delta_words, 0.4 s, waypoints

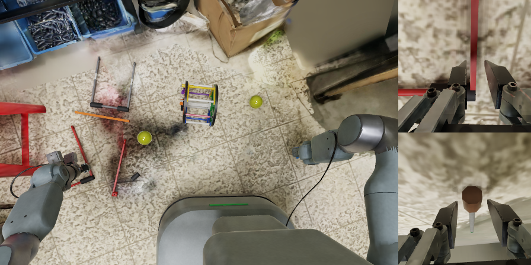R 734 1079 -22, 68 73 7, -11 0 99, 35. L -424 1072 -119, 1 100 0, 92 0 38, 20. Camera 1105, 9 100 5, 100 -9 0

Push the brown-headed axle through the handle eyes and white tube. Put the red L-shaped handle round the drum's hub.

R right 12 down 12 away 1 tipaway 0 close 1 L left 2 down 16 tipaway 0 close 2
